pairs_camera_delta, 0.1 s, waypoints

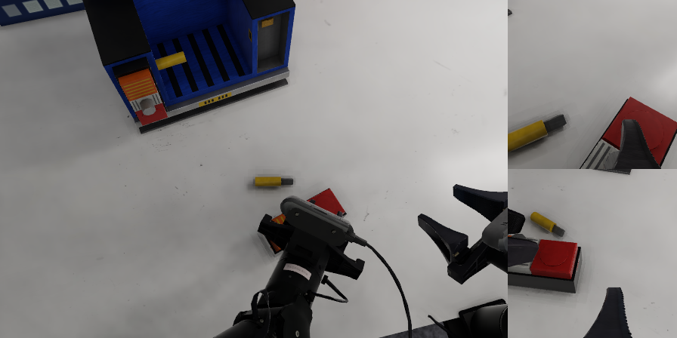R 256 53 541, -52 -42 74, 79 -57 23, 62. L 102 67 592, 38 -50 78, 89 41 -18, 36. Camera 683, 0 -37 -93

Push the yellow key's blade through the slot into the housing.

R: position x=-1 y=+0 z=+0 rotation rx=-0.2 ry=-0.5 rz=+0.2 grip=+1 | L: position x=+22 y=-40 z=+6 rotation rx=-1.9 ry=+0.3 rz=+21.0 grip=-1
